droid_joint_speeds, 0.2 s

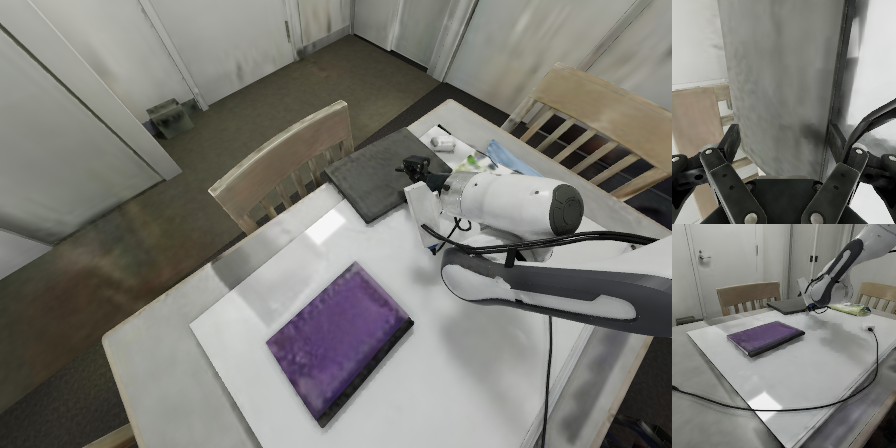R joints -16 62 4 -88 -2 197 84, 818 -176 50, 72 -13 -68, -68 8 -73, 88. Camera 655 194 544, 34 -29 -89, -65 -76 0

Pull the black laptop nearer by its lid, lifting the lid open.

[0.00, 0.00, 0.00, 0.00, 0.00, 0.00, 0.00, 0.00]
